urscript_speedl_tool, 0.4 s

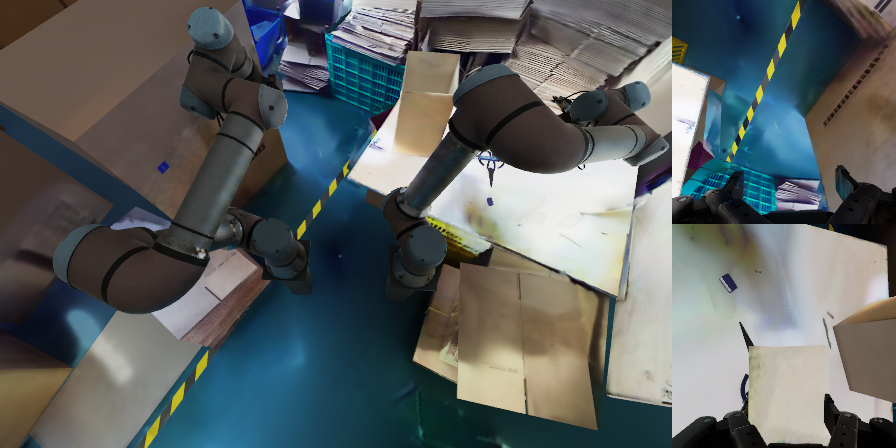R 650 828 708, -37 88 30, -71 -48 52, 65. L -243 602 713, 5 89 46, -100 2 8, 87. Camera 1019, -3 90 42, 100 4 0

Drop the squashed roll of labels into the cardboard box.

speedl(in_tool([0.004, 0.226, -0.188, 0.27, 0.09, -0.25]), a=5) # right
rq_move(175) # right
speedl(in_tool([0.000, 0.000, 0.000, 0.00, 0.00, 0.00]), a=5) # left
rq_move(1) # left
